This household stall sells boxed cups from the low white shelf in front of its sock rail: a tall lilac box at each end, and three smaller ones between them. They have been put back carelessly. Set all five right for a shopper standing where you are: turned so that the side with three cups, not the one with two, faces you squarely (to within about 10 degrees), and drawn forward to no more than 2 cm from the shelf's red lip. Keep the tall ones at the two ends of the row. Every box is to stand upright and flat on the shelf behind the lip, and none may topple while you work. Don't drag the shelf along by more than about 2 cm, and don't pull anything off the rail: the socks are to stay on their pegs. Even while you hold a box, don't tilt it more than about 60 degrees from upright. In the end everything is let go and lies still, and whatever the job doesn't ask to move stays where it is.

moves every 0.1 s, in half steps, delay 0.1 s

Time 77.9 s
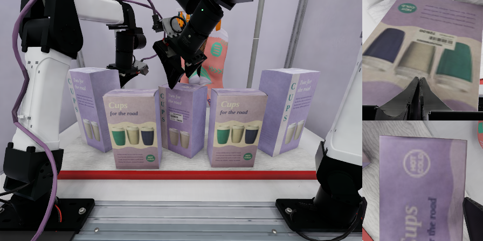C523 R496522378451571551554479582086 L439541403479597510584524452002

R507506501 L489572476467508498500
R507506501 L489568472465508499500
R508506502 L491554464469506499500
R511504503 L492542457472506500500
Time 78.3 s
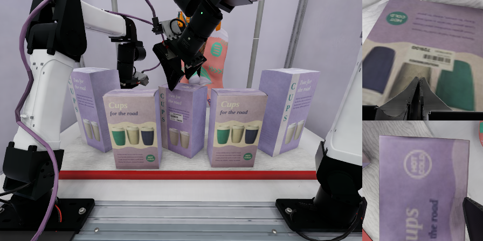C523 R496523378451571550554479582086 L438549404479598503584519449002

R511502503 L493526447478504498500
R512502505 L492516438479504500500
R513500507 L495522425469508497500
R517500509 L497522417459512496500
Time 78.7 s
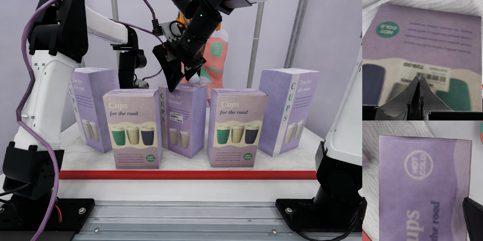C523 R496524378451571550554479582086 L438554402479598499584517448002

R517500509500502504500 L499528413450512493500
R519500513 L500534406441514494500
R519498513 L498542398436512497500
R517498509500500504500 L495550390432510502500
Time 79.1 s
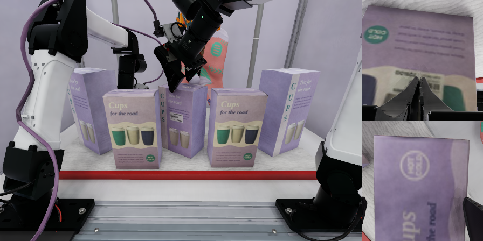C523 R497525380451571550555481581086 L439558397483598490582509444002

R516500507 L491548386432508506500
R517500509500500504500 L486540386435506511500
R516500507498500505500 L483532388440502515500
R515500506498500505500 L478526388445500520500
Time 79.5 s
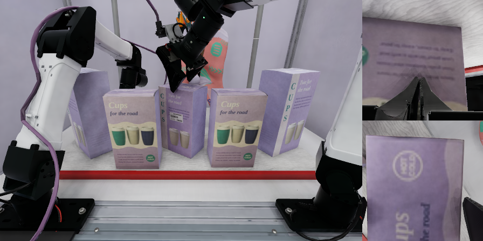C523 R498525381450571549555482582086 L439566389480594472581500442002

R514500504497500506500 L472520389452496525500
R514500504498502505500 L466514391457494529500
R514500504497502506500 L458506397466492537500
R513502502497502506500 L454498402473492543500
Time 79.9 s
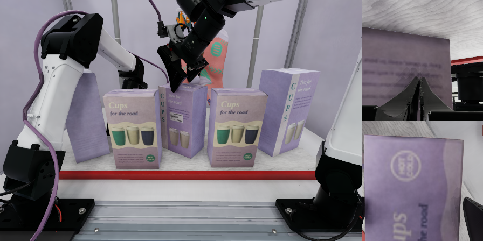C523 R498525381448572547554485583086 L436571378473587459583499444002

R513502502497502506500 L447490410482492549500
R514502504497502506500 L445480419490492552500
R514504504495504507500 L441468428497494557500
R514504504495504507500 L438456434503496558500
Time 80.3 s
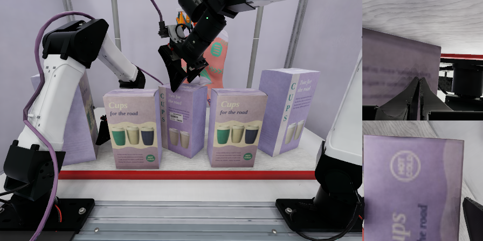C523 R498525381446572545554488584086 L431573368458578453585514449002

R513504502494504506500 L438446439506498559500
R513506502494504506500 L436442440503498563500
R513508502492506507500 L435442442500500553500
R513510502492506507500 L436442444495502544500
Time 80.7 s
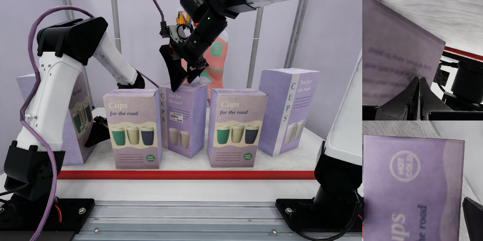C523 R498526381445572543554491584086 L425571363443570457581537454002

R512512500492506507500 L446448450489502534500
R512514500492506507500 L461452463488504523500
R511516499492506507500 L488456463486504517500
R511518499492506507500 L510458457485504513500
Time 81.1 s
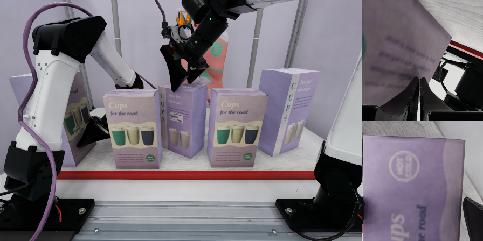C523 R498526381444571542554494584086 L422569361438566458577545456002

R511522499491506505500 L516458480492502507500
R510524497491504505500 L519458505503498498500
R510532494492504502500 L521452537518492487500
R509540492492504502500 L525448557529488482500
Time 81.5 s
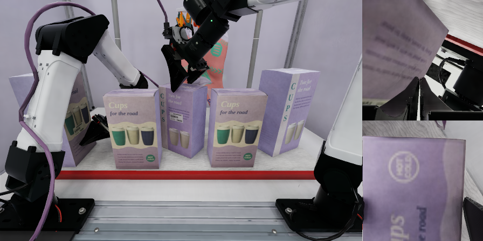C523 R498527381442570541555497584086 L426567364437568463577548457002

R509538492493504499500 L517452534519490485500
R509544492492504498500 L519444526521490484500
R510550490491504496500 L522440522521488484500
R510550490491504496500 L530430533529486479500
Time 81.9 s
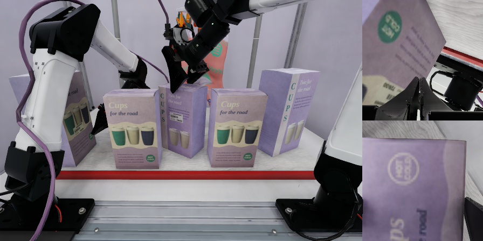C523 R497528382440568542555497583086 L430563374445579474582547468002

R513546490491504496500 L535420538536484475500
R516542491490504494500 L534416527535482473500
R516538488492502493500 L532416521534480471500
R516536488492502493500 L531416515533480470500
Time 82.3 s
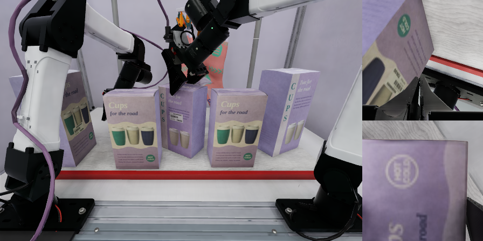C523 R497529382440568542556498583086 L435554384455589489589543482002

R516534488492502493500 L530418513532478468500
R516532488492502493500 L526418510531478466500
R516528488491502492500 L522416511532478463500
R514524488491500492500 L515416510531478462500
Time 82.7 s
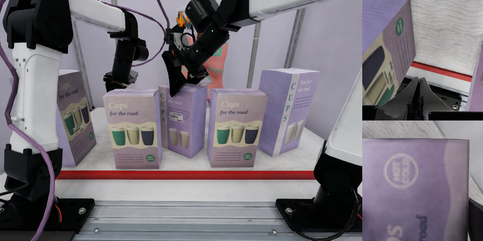C523 R497531382440568543557498582086 L440541391471595506596529500002

R514520488492500493500 L508414509532478459500
R507510492495500496500 L500412512532478459500
R501504497 L492410514533478456500
R497494502 L480410514533480456500
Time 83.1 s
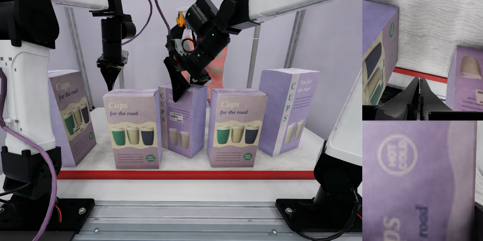C523 R500534380444573540557499582086 L439529394486597520598511515002

R494490506 L469412510532480459500
R492490507 L478434506525488467500
R492490507 L472438504524490470500
R492490507 L465440504525492472500
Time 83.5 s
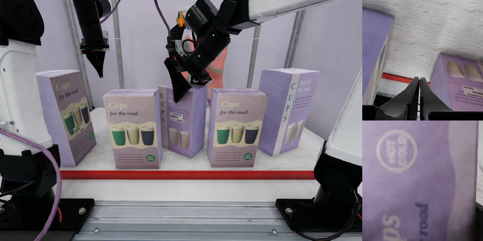C523 R500535380444573540557499582086 L432519396496595531596495528002

R492490507 L456436507525490472500
R492488507 L440434499528490477500
R492488507 L440434490529492479500
R494488506 L440440483528494480500
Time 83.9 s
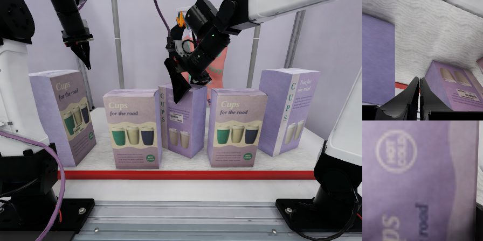C523 R500535380444573539557499582086 L421512397502592540590481539002

R493488504 L460450486523500485500
R493488504 L460456481520500486500
R493488504 L457464473518498487500
R494488506 L448464465517496486500
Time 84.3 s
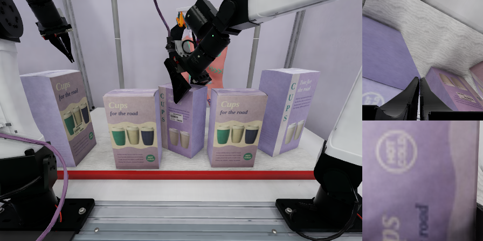C523 R500535380444573539557499582086 L411507395504588547585472545002

R494488506 L455466465516496488500
R496490505 L472472463515500489500
R496490505 L489478467513504490500
R497494504 L490484466510504490500
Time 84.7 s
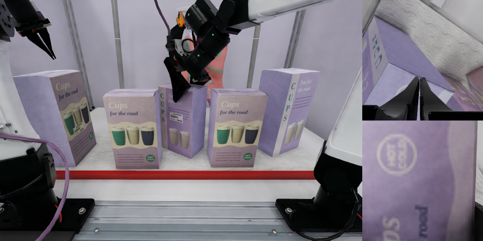C523 R499534380443572540557499582086 L401504390503586551579467551002

R499496503 L491488468508502491500
L496494472506504490500
L502498478504506491500
L505500481504506491500
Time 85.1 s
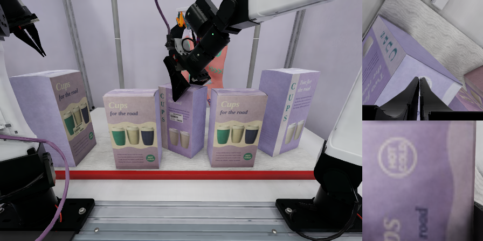C523 R499534380443571540557499582086 L396503386502585553576464555002

L505500481504506491500
L505500481505506493500
L505500481505506493500
L509500483503506494500
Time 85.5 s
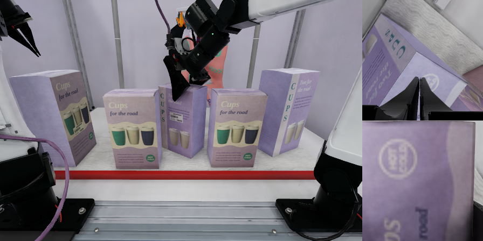C523 R499533381442571540557499582086 L394502384502584554573462556002

L515500489503508494500
L517502493503510494500
L518500495504510495500
R503502498 L518500495504510495500
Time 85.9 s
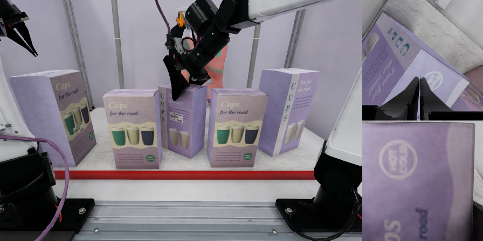C523 R499533381442571540557499582086 L394502383502584554573462557002

R503502498 L516502496504510495500
R503502496 L513500495503508496500
R503502498 L510500497503506496500
R503502498 L504500500
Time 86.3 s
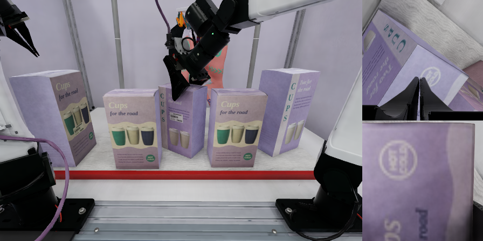C523 R499533381442571540557499582086 L395502383506584555574460554002

R503502498
R503502498
R503502498
R503502498
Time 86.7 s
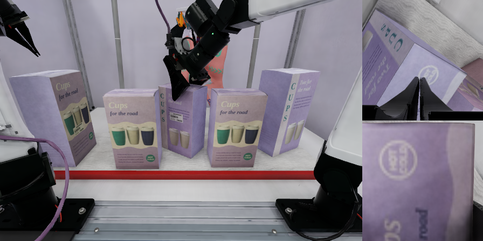C523 R499533381442571540557499582086 L396502383507583555575459553002

R503502498
R503502498
R503502498
R503502498
hold
R502502499
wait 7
R502502499499500498484 L475510516499500510500
R502502499499500498484 L451518532498500517500
R502502499500500500486 L428526547498502524500
R502502499498500501488 L434524546498502522500
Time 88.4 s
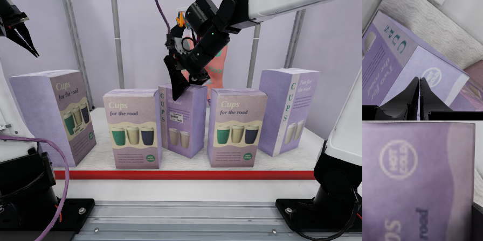C523 R499533381442571540557499582081 L393504384504584554575462554002

R502502499498500501489 L442540551493506520500
R501502497500500500490 L452548550488510520500
R500502496499500498490 L457562554484512520500
L466554546486512515500
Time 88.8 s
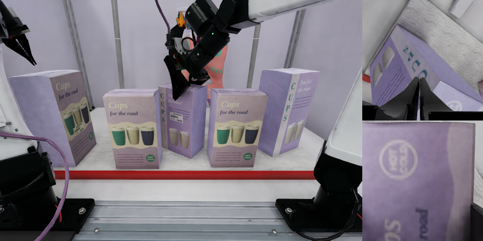C523 R499533381442571540557499582080 L387510388500587549577469555002

R497488504502500503490 L474568540481512511500
R492474507507500508490 L480574530475510509500
R488460511509500511490 L487586526472512507500
R483444514512500514490 L492596518465512504500
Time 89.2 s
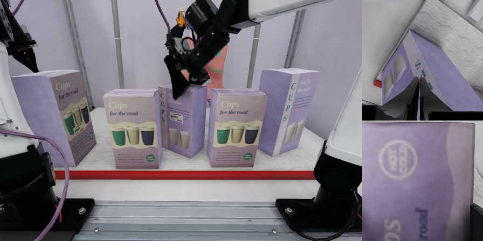C523 R499533381442571540557499582080 L384521393500593538581478555002

R480428518514500517490 L493602508462510501500
R479422519515500519490 L495588503465508504500
R474420526518512520490 L500586491463508500500
R469422531519526521490 L504586482462508498500
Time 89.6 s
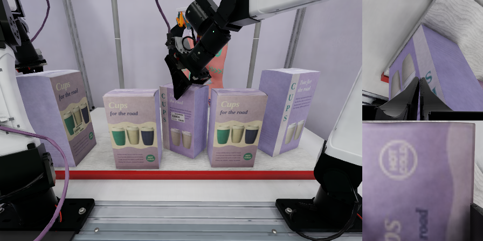C523 R500532380444573539557500582080 L384535393504598520582486556002

R467424535519530521490 L503572480467506498500
R468428537521538520490 L506576469460504495500
R470432540521544520490 L510576460457502492500
R472436541521538520490 L510560465464502493500
